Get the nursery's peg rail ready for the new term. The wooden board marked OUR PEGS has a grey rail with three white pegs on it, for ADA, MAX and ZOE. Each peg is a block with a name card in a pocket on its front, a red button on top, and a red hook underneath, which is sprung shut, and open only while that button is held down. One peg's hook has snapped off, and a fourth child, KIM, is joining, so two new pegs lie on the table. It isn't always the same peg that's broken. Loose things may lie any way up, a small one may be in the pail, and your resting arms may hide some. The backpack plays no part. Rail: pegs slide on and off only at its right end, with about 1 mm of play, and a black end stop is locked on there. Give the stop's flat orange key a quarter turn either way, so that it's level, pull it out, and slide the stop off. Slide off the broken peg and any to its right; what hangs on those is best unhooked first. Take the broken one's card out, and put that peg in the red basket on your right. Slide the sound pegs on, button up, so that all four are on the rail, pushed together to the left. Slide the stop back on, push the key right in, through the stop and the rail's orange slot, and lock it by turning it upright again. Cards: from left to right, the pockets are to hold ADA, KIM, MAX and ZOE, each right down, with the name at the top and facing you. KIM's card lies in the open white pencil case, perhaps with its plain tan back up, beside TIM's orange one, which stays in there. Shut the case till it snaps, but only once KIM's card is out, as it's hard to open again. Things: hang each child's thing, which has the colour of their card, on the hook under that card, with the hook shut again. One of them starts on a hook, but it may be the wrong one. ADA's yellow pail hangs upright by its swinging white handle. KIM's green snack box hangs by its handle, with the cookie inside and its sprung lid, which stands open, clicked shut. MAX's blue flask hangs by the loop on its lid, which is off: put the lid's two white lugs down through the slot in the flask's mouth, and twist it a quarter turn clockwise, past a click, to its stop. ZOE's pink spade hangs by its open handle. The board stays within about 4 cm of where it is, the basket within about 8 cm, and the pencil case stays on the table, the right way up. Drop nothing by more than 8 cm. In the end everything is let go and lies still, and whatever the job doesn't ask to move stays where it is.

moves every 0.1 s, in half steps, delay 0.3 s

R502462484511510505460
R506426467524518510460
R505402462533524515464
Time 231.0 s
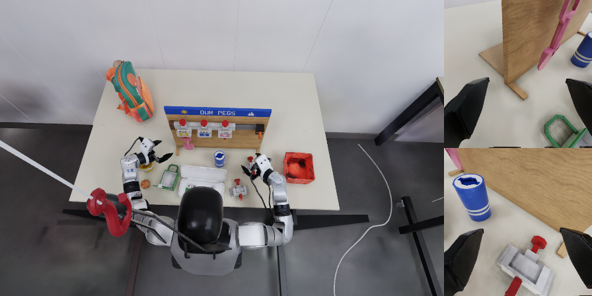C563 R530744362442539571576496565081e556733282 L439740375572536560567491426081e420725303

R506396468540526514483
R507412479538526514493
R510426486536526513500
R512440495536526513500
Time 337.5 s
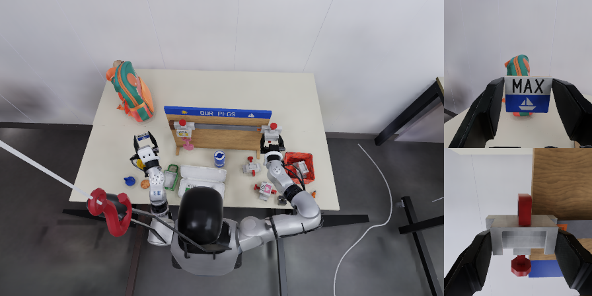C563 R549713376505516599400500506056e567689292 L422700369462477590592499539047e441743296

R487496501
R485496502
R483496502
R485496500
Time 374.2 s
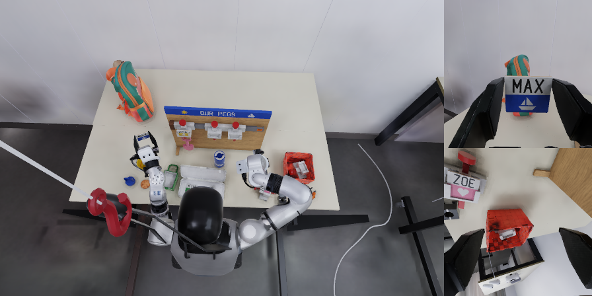C563 R543725347530590531489471595079e560680302 L422700369462477590592499539047e441743296

R520564462478528530500
R517554467483524527500
R511544474486518521500
R507536479490514516500
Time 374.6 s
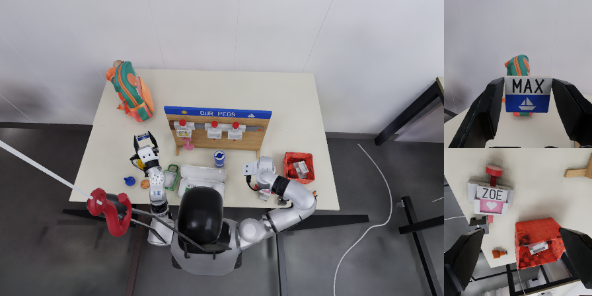C563 R548737339518598512512485598079e563683298 L422700369462477590592499539047e441743296

R506530483493510513500
R508526485493510511500
R507522487496508509500
R505518489496506507500
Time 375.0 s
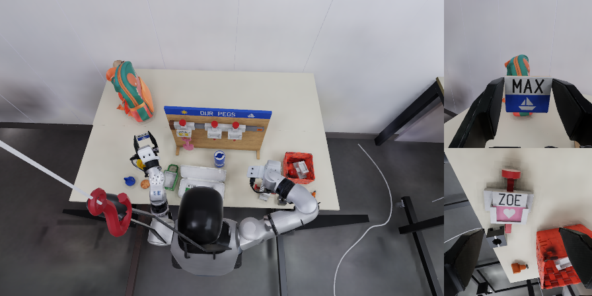C563 R550743335509599505522493597079e565685296 L422700369462477590592499539047e441743296

R505516489496506507500
R502516490497506505500
R505516489495506505500
R505516489495506505500
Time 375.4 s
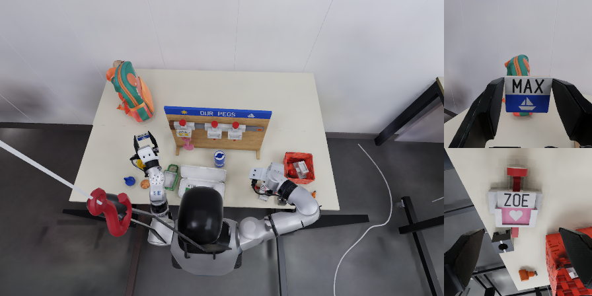C563 R551747333504600501527497596079e565686294 L422700369462477590592499539047e441743296

R504510493497504505500
R504506493
R503504495
R503504495
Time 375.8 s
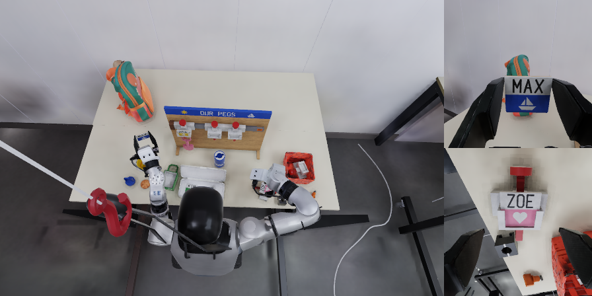C563 R551749332502600500529500596079e566687294 L422700369462477590592499539047e441743296

R501504494
R501504494
R501502496
hold
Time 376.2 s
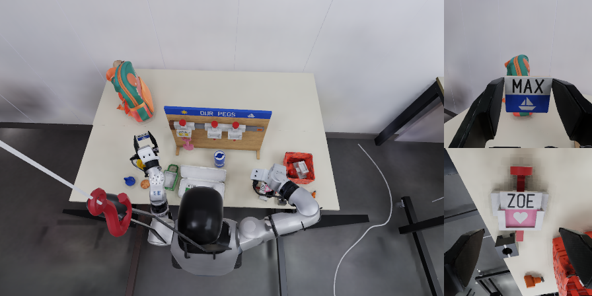C563 R551749332501600499530500596079e566687294 L422700369462477590592499539047e441743296

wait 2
R498518501
R498532501
R495536503
R497530503
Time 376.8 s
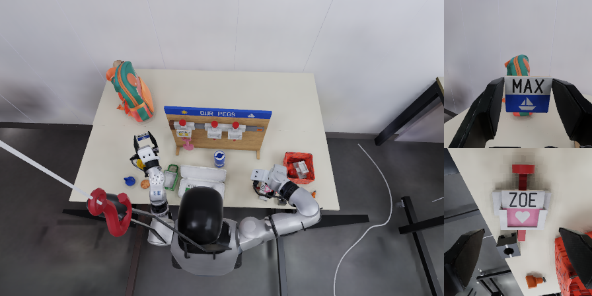C563 R551750331501600499530501595079e566687294 L422700369462477590592499539047e441743296

R498526500500502502500
R500522500
R498520500
R498518500
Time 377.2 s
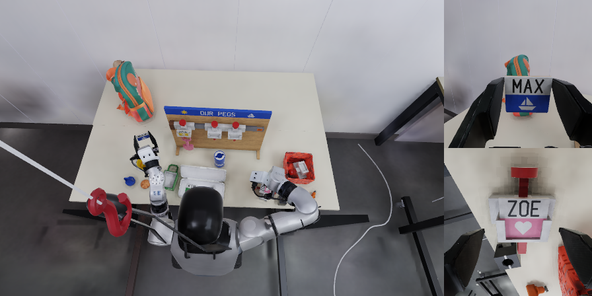C563 R551756331500600499531501595079e566689295 L422700369462477590592499539047e441743296

R499518498
R499518498
R498512500
R498508500
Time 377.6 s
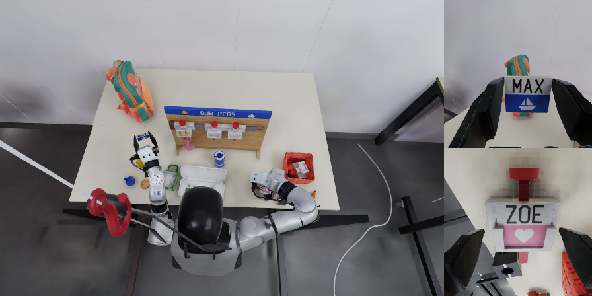C563 R551759331500600499531501595079e566690296 L422700369462477590592499539047e441743296

R500504498498498500460
R499504498498498500460
R499502498498498500460
R500502498500500500460
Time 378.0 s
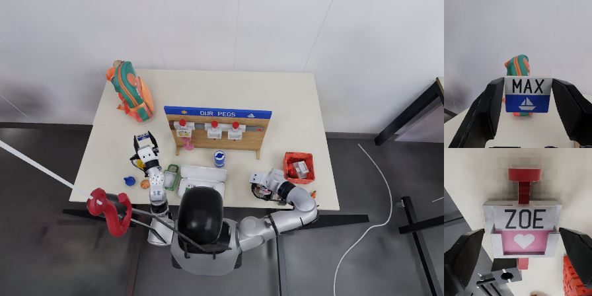C563 R551760332500600499531501595066e566691296 L422700369462477590592499539047e441743296

R500502498500500500460
R499502498500500500460
hold
hold
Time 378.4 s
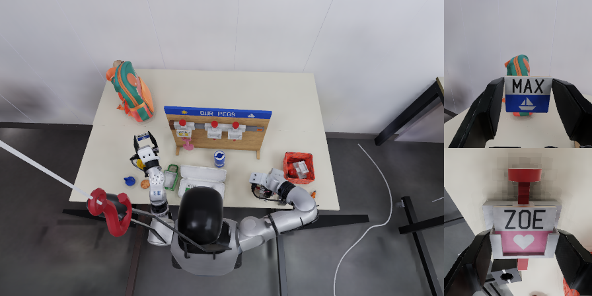C563 R551760332500600499531501595056e566690296 L422700369462477590592499539047e441743296

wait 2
R502464499504502501490
R501426496507506504490
R499424496517514513490
R495444497526518519490
R492462500531522524490
R489462510535522525490
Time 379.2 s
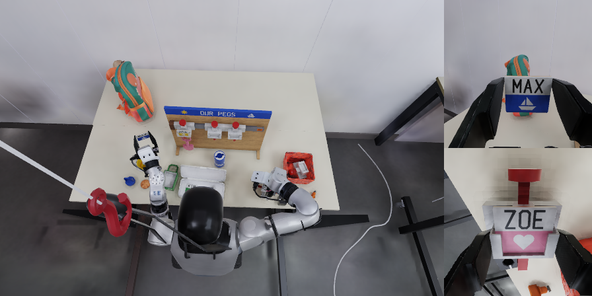C563 R552752331498600504535497593056e567687291 L422700369462477590592499539047e441743296

R488464515537520526490
R489464518537520524490
R493464521537522524490
R492466523535522525490
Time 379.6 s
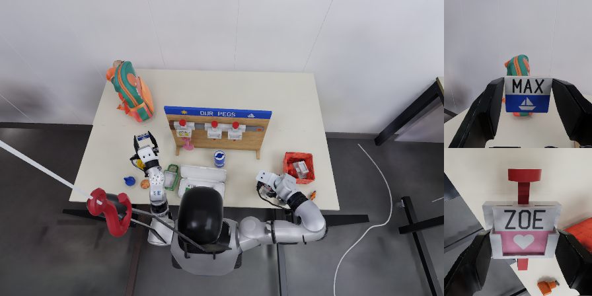C563 R552746331487596523550486586056e567683280 L422700369462477590592499539047e441743296

R495466530535524525490
R496464534535522525490
R499462537535524525490
R502462540535526525490
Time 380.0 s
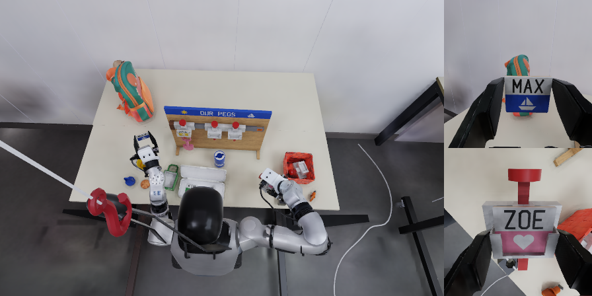C563 R552740334480587545564476573056e566681271 L422700369462477590592499539047e441743296

R504462542535526525490
R506460541535526523490
R508458541537528524490
R509458539537528524490
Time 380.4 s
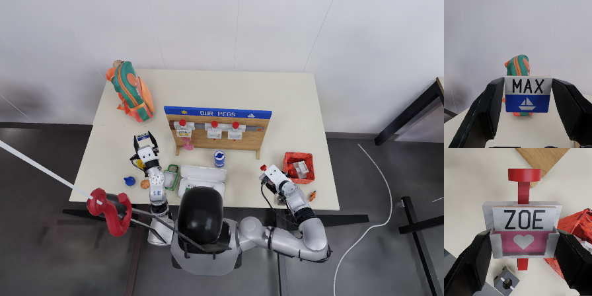C563 R552734341476573564577474559056e565681268 L422700369462477590592499539047e441743296

R506460541537526526490
R506460543537526526490
R504458549537526526490
R509456554537528524490
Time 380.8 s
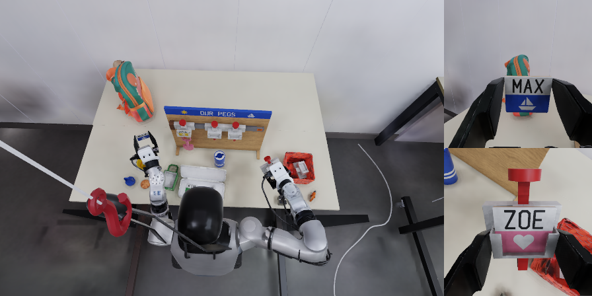C563 R553729346479557579587474542056e566682268 L422700369462477590592499539047e441743296

R512456559537528524490
R513456563537528524490
R515456562537526524490
R514456557534524521490
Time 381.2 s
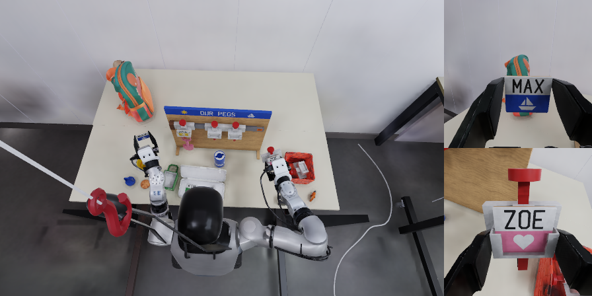C563 R553723356485535593596481522056e567684274 L422700369462477590592499539047e441743296

R515462545529520518490
R517468537521518514490
R515472531518514511490
R512474528516512508490
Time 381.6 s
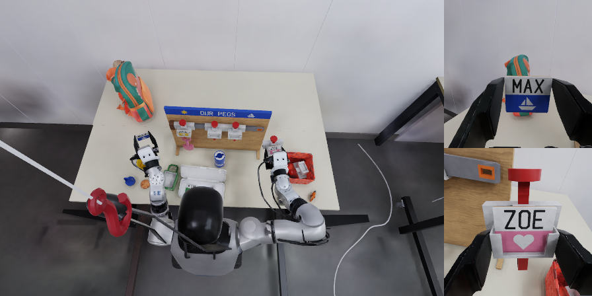C563 R554718366495517598599490507056e568686284 L422700369462477590592499539047e441743296

R509474523515508508490
R505474520515506506490
R508474518515508506490
R503476519513506505490
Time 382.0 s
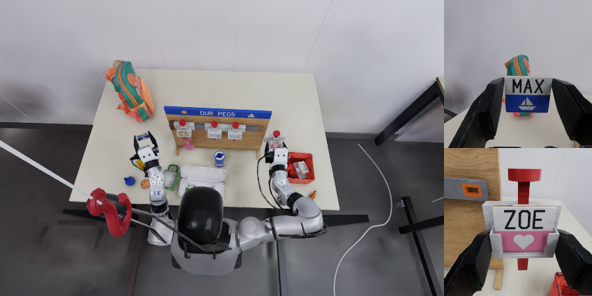C563 R555716370500510599600495500056e567688289 L422700369462477590592499539047e441743296

R505472520513506507490
R507476514511506505490
R504478509509504504490
R503480505508502502490
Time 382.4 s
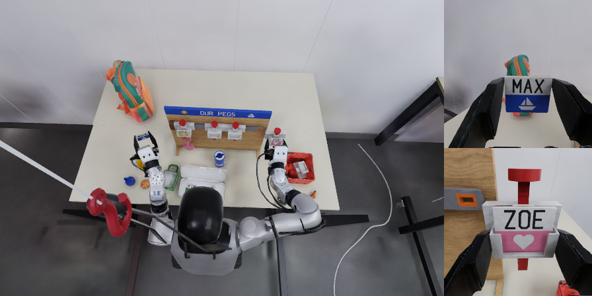C563 R555715373503507600600497497056e567689292 L422700369462477590592499539047e441743296

R501482504506500501490
R501482504506500501490
R501482504506500501490
R500484502
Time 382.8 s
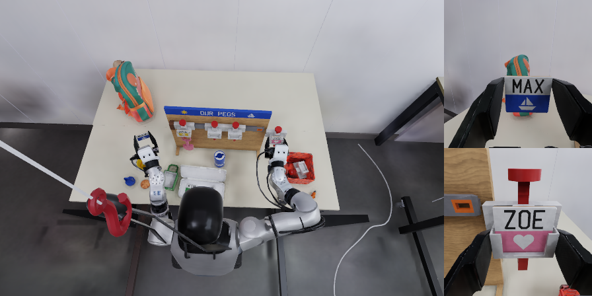C563 R556715374505505600600499495056e567689293 L422700369462477590592499539047e441743296

R500488502
R500492500
hold
hold
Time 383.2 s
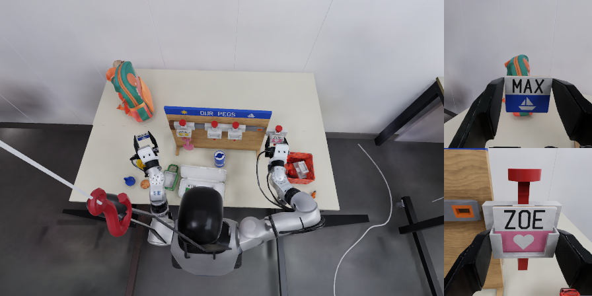C563 R556713374505503600600499495056e567689293 L422700369462477590592499539047e441743296

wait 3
R502500507502500500490
R505500512504500501490
R508498510
R501502504
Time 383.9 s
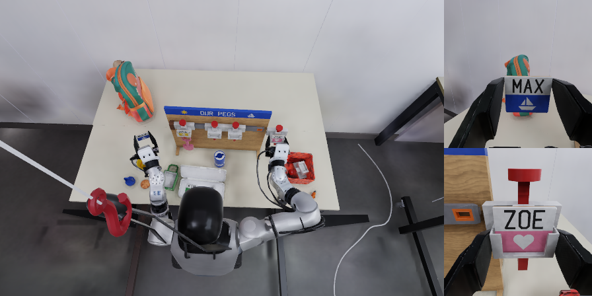C563 R556712374505502600600499495056e567689293 L422700369462477590592499539047e441743296

R489504501
R483504502
R485502502
R487502501
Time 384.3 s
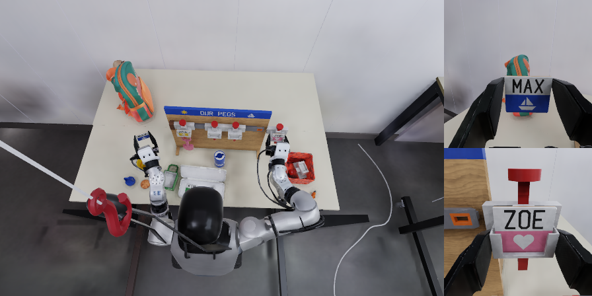C563 R557712376506501600600500494056e566689294 L422700369462477590592499539047e441743296

R492502500
R494502500
R494502500
R494502500
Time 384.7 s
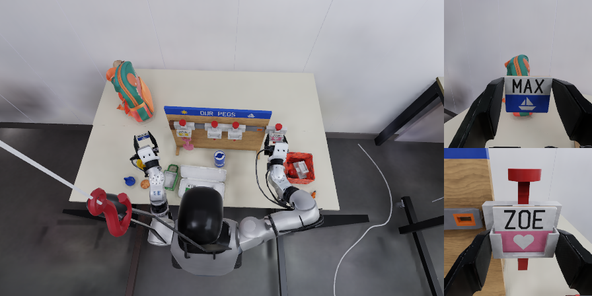C563 R555712376506501600600501494056e566689295 L422700369462477590592499539047e441743296

R496502501
hold
hold
hold
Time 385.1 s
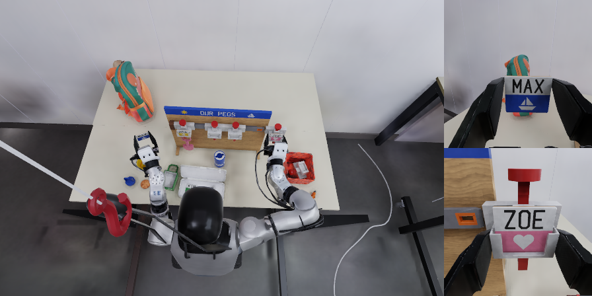C563 R555712376505501600600500495056e566689295 L422700369462477590592499539047e441743296

hold
R498500501
R496500501
R496500501
R496500501
R489500501
R485500500
R484500500
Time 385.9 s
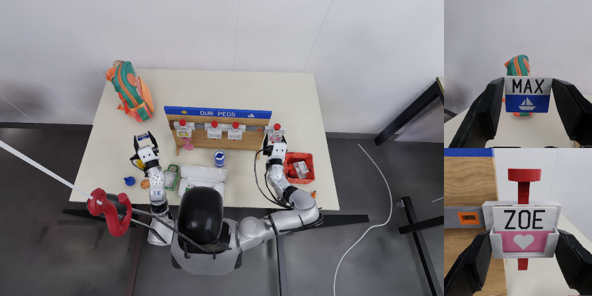C563 R554712376505501600600500495056e566690295 L422700369462477590592499539047e441743296

R482500499
R485500500
R485500500
R479500501
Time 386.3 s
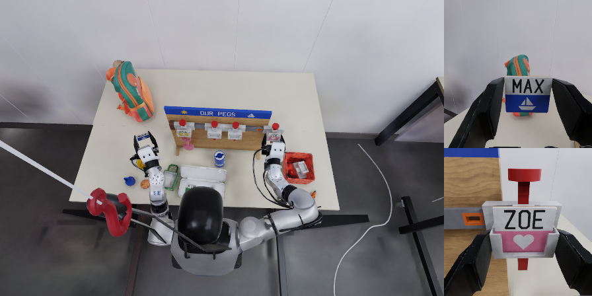C563 R553712376506500600600499494056e566690296 L422700369462477590592499539047e441743296

R479500501
R500500500500500500490
hold
hold
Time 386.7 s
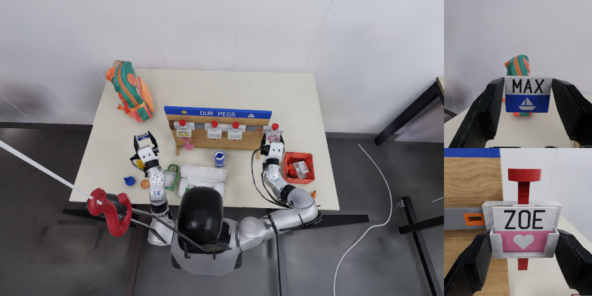C563 R552712376509500600600500491056e565690297 L422700369462477590592499539047e441743296

hold
hold
R502502499500498502490
R503502497500494502490
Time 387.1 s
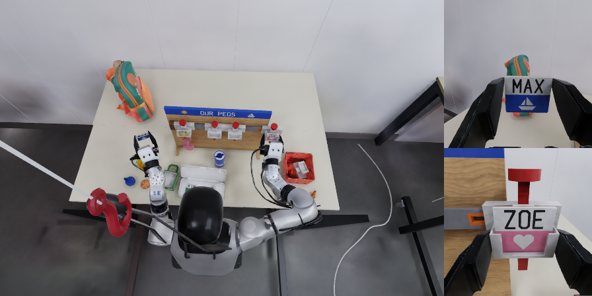C563 R551712376507500600600499493056e565690297 L422700369462477590592499539047e441743296

R505502497
R505502497
R505502497
R505502497
R505502497
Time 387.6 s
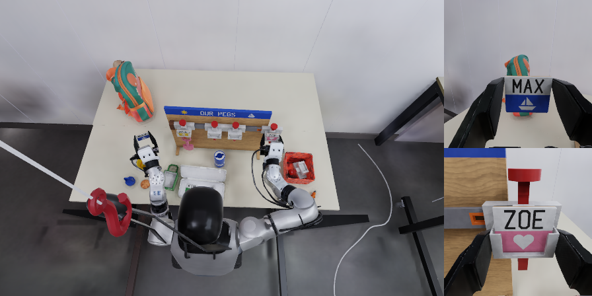C563 R551712376504501600600500496056e566690296 L422700369462477590592499539047e441743296

R505502497
R505502497
R505502497
R499502498
R492502498
R494502499
R488500499
R482500499
R484500500
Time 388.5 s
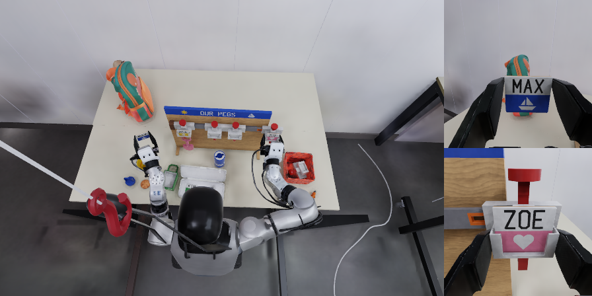C563 R551712376505500600600500495056e566690296 L422700369462477590592499539047e441743296

R481500501
R479500501
R481498501
R481498501
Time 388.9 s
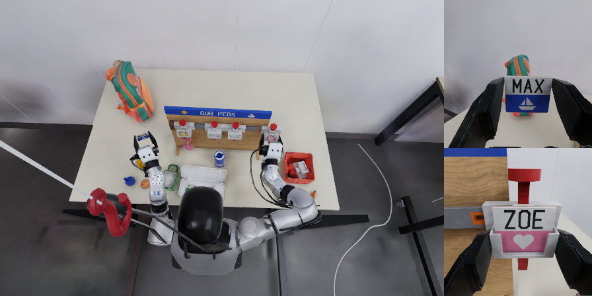C563 R550712376507501600600500493056e565690297 L422700369462477590592499539047e441743296

R479500501
R482500499
R490498499
R492498500
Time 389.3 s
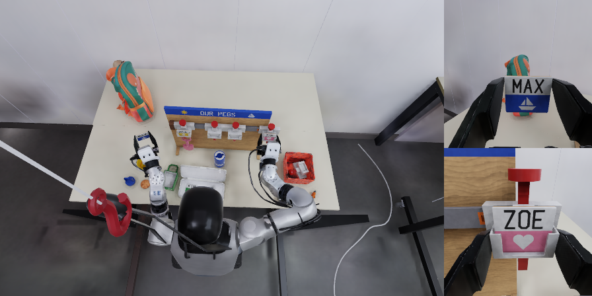C563 R547712376506500600600501494056e565690298 L422700369462477590592499539047e441743296

R492500500
R494500500
R494498500
R494500500
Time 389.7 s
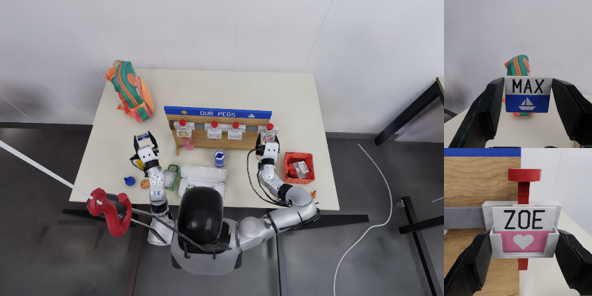C563 R547712376506500600600500494056e565690298 L422700369462477590592499539047e441743296

R494500500
R496500499
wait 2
R498500500500500500514
R498500500500500500508
R498500500500500500505
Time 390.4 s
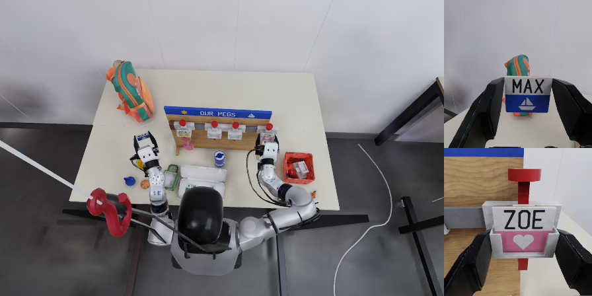C563 R547712376506500600600500494056e565690299 L422700369462477590592499539047e441743296

R506502501
R506502501
R504502501
hold
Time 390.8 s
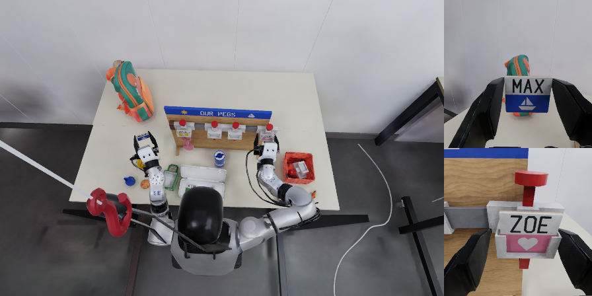C563 R546712376504500600600500496063e565690298 L422700369462477590592499539047e441743296

R505498497498492500500
R505494495498482500500
R505494495498484500500
R503500497498494500500
R498502500
R492502500
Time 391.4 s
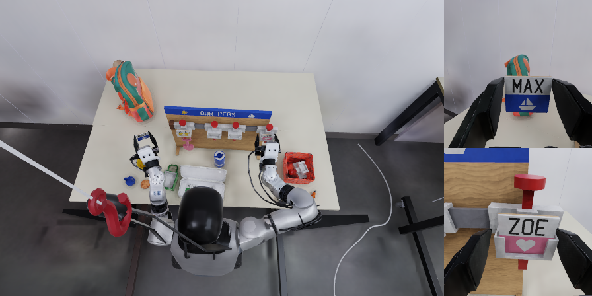C563 R546711375498500600600500502063e565690297 L422700369462477590592499539047e441743296

R489502501
R484502500
R481500501
R479500501
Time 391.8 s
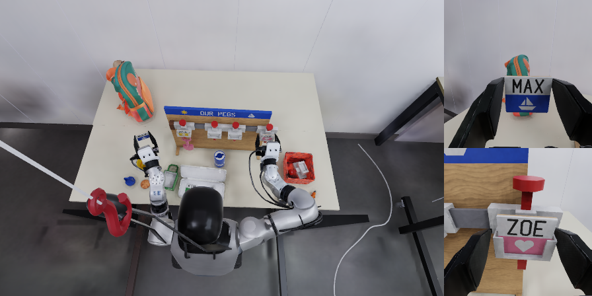C563 R546711376498501600600500502063e565689296 L422700369462477590592499539047e441743296

R475500500
R475500500
R473500499
R475502500
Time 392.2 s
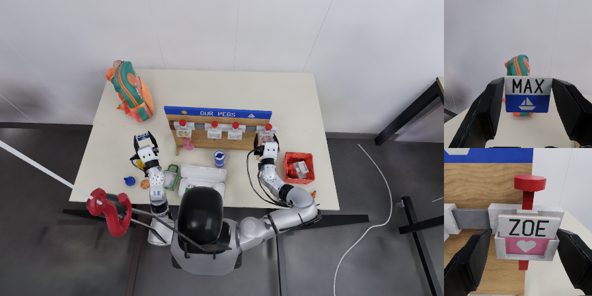C563 R544711376500501600600500500063e565690297 L422700369462477590592499539047e441743296

R477500500
R479500501
R477500500
R480498499
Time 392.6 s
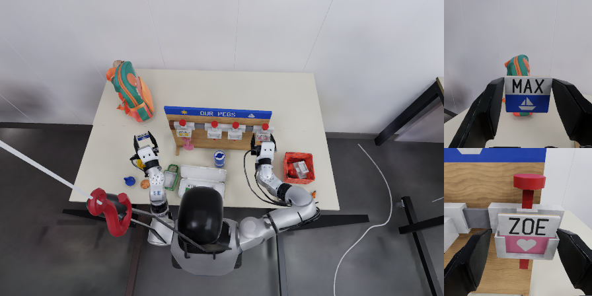C563 R541711376499501600600500501063e564690299 L422700369462477590592499539047e441743296

R480498499
R480498499
R479500501
R479500501
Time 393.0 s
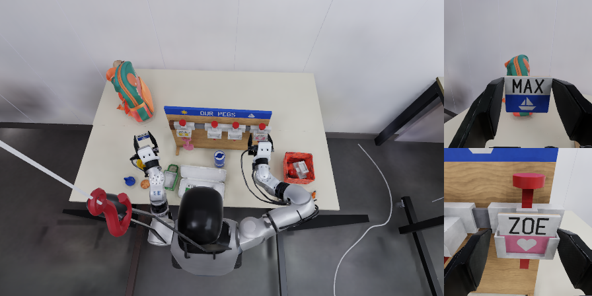C563 R538711376499501600600500501063e564690300 L422700369462477590592499539047e441743296

R479498501
R480498499
R480498499
R480498499
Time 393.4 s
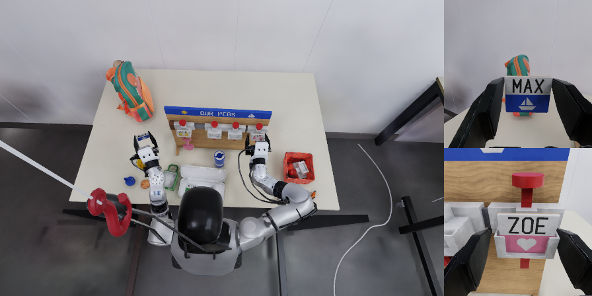C563 R536712376499501600600500501063e563691302 L422700369462477590592499539047e441743296

R479498501
R479498501
R475498500
R473496499
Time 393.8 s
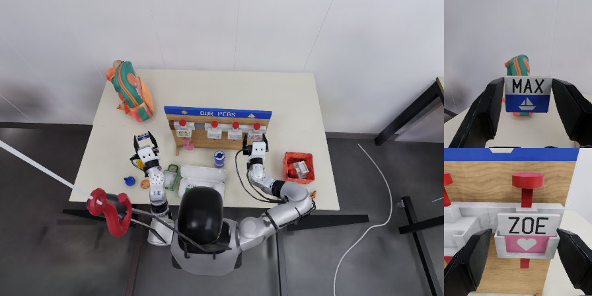C563 R533712376500501600600500500063e562691304 L422700369462477590592499539047e441743296

R473496499
R475496500
R476496498
R476496498
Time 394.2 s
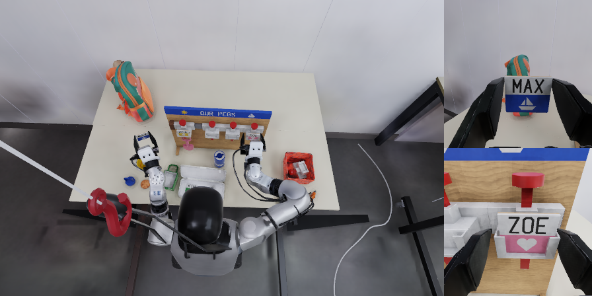C563 R531712377499501600600500501063e561691305 L422700369462477590592499539047e441743296

R475498500
R475498500
R475496500
R479496501
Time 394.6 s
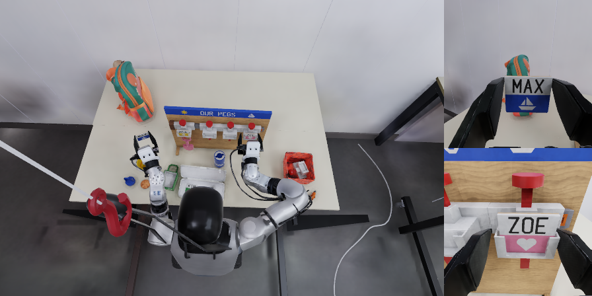C563 R528712377500501600600500500063e560691307 L422700369462477590592499539047e441743296

R477496500502496500500
R477494500
R477494500
R479494501
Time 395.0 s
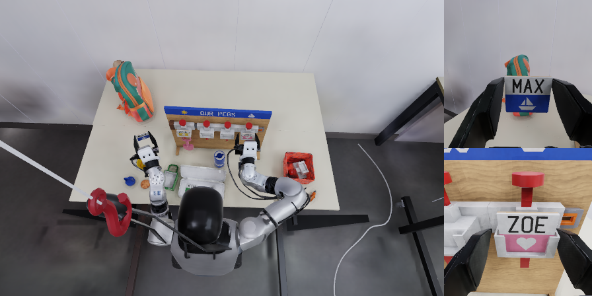C563 R525712377499501600600501501063e558692309 L422700369462477590592499539047e441743296

R479494501
R484496500
R485496500502494499500
R485496500502494499500
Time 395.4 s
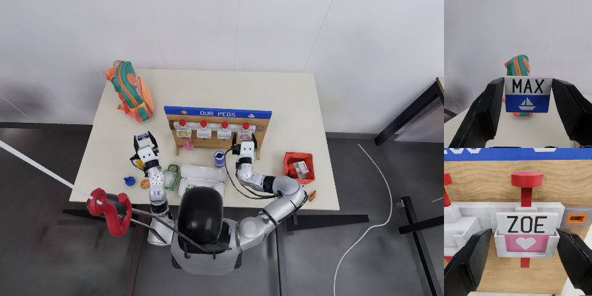C563 R523712377500501600600501500063e557692310 L422700369462477590592499539047e441743296

R485494500502494499500
R486496498502494499500
R484496498502492499500
R488494499502494499500
R500500500500500500500
hold
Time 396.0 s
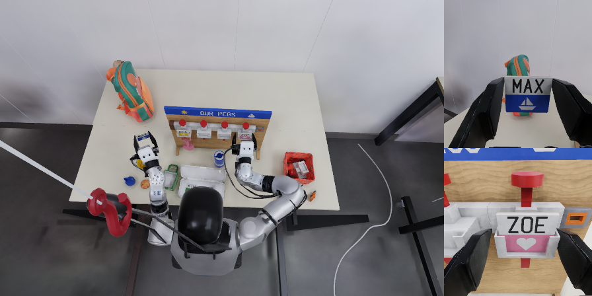C563 R523712377500501600600501500063e557692310 L422700369462477590592499539047e441743296

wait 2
R500500475500500500509
R505502450500500500509
R510516428495494497493
R524532423490494491489
R522538431488492491493
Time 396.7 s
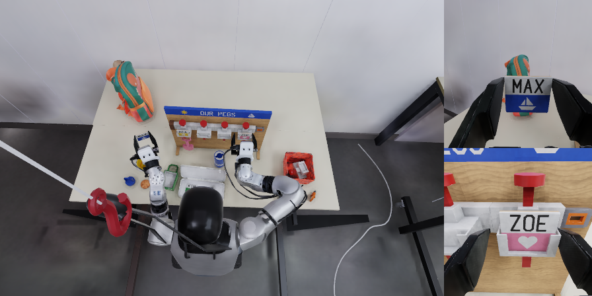C563 R522711374498500600600501502071e558692309 L422700369462477590592499539047e441743296

R524548436485486486500
R530558439482482483500
R531556450481486485500
R529560450477482484500
